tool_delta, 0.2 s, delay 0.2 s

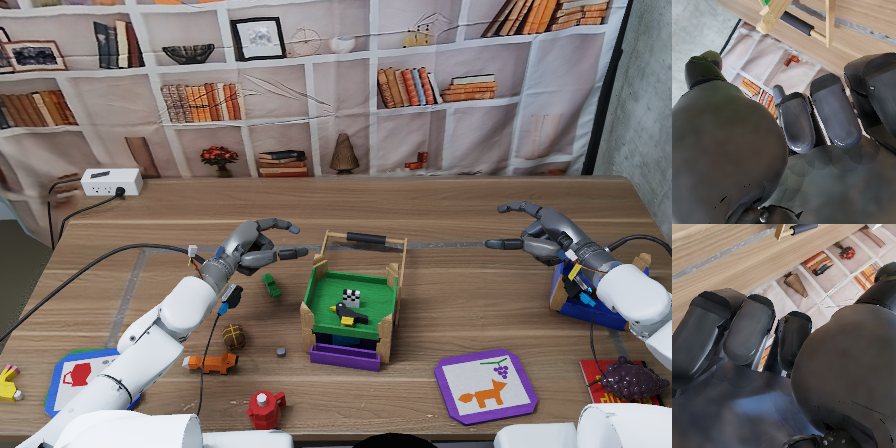R 288 721 738, -81 52 27, -40 -14 -91, 95, tips -75 -110 230, -76 -227 227, -28 -136 138, -7 -141 132, 7 -152 120. L -85 778 772, 89 42 17, -27 21 94, 61, tips -72 132 223, -74 207 222, -32 148 125, -15 158 120, 5 162 111. Camera 963, -1 68 73, 100 1 0

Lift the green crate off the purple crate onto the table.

R506527460503521489500 L496477521500521510486t503505500i503494500
